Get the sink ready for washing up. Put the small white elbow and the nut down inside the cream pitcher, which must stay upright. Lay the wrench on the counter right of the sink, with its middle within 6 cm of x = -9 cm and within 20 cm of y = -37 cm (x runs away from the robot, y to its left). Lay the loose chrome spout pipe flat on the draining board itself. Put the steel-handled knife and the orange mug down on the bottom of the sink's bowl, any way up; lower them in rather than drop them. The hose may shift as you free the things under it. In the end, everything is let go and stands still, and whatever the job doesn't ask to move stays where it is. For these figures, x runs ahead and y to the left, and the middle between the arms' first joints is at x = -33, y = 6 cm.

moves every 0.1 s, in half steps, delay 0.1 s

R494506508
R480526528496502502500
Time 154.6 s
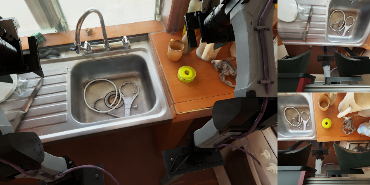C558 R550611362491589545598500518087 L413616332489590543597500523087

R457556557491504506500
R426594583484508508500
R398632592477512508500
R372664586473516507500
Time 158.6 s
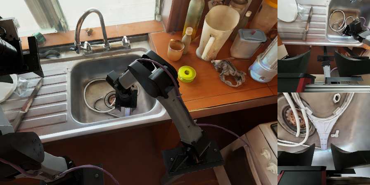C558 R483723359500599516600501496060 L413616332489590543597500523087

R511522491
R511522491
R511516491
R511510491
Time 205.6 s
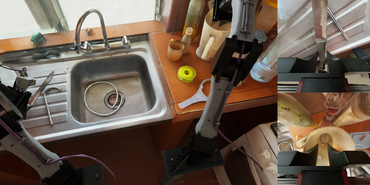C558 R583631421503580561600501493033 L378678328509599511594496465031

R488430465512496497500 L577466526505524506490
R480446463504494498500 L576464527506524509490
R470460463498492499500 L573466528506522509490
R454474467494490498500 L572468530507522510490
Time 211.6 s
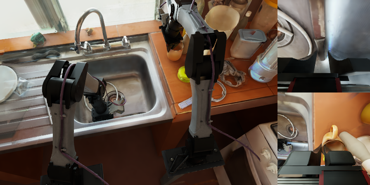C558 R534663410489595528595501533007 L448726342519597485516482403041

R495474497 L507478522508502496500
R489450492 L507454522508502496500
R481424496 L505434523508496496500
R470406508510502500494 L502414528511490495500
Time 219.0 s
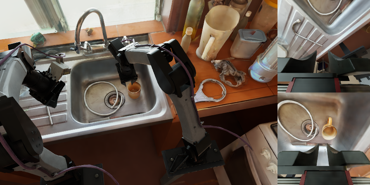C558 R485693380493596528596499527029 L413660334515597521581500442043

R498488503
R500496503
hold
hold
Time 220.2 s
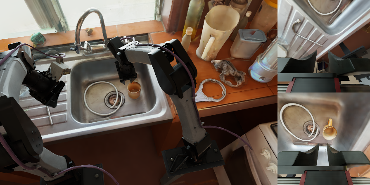C558 R484690381491595530596500528029 L413660334515597521581500442043

hold
hold
hold
hold
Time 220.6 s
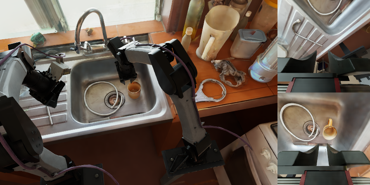C558 R484690381491595530596500528029 L413660334515597521581500442043

done
